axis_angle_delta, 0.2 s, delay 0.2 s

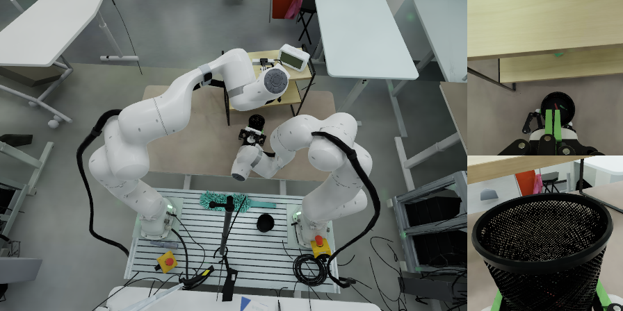R 438 -101 52, 93 -27 -24, -27 -96 0, 80. L 415 -90 373, 57 6 -82, 11 -99 1, 0. Camera -232 -16 1139, 42 2 -91, 5 -100 0

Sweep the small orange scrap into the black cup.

right position: 2.8 0.6 -2.5; rotation: -0.20 0.19 0.96 0.4; gripper: 3.9
